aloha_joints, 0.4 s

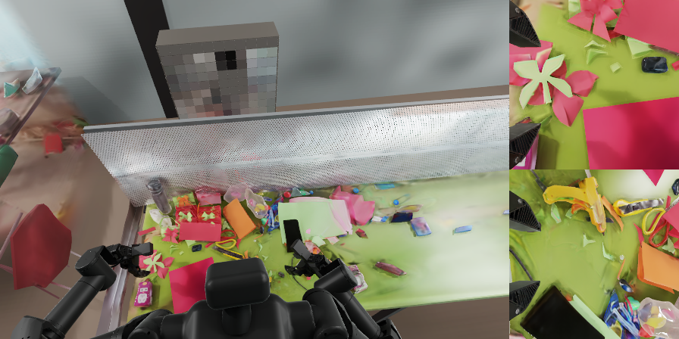R joints 30 -39 -11 -157 -5 76 42, 303 -218 95, 41 39 -82, 72 -69 4, 60. L joints 56 78 41 -118 5 21 -58, 348 423 89, 20 -22 -96, -97 -15 -16, 89. Camera -117 -53 1264, 63 -2 -77, -7 -100 -3
[0.974, 1.356, 0.710, -2.062, 0.090, 0.365, -1.013, 0.83, 0.517, -0.688, -0.185, -2.747, -0.087, 1.320, 0.725, 0.56]

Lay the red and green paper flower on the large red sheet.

[0.998, 1.580, 0.651, -1.888, 0.058, 0.205, -1.027, 0.78, 0.426, -0.779, -0.030, -2.740, -0.095, 1.372, 0.709, 0.45]
